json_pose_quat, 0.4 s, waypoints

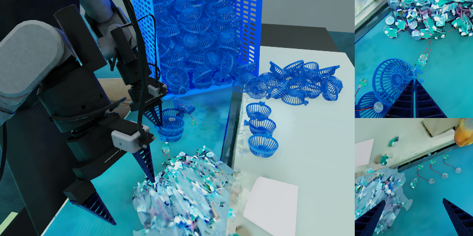R 366 -297 198, 52 -13 -85, -35 -94 -7, 103. L 292 108 64, 48 -22 -85, -61 -78 -14, 5. Camera 523 -622 599, -19 81 -55, 97 23 0
{"right": {"position": [0.366, -0.297, 0.198], "rotation": [0.017, 0.944, -0.179, 0.277], "gripper": 0.103}, "left": {"position": [0.292, 0.108, 0.064], "rotation": [0.022, 0.903, -0.330, 0.272], "gripper": 0.005}}

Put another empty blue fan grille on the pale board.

{"right": {"position": [0.367, -0.297, 0.198]}, "left": {"position": [0.305, 0.104, 0.096], "rotation": [0.021, 0.902, -0.330, 0.277], "gripper": 0.000}}
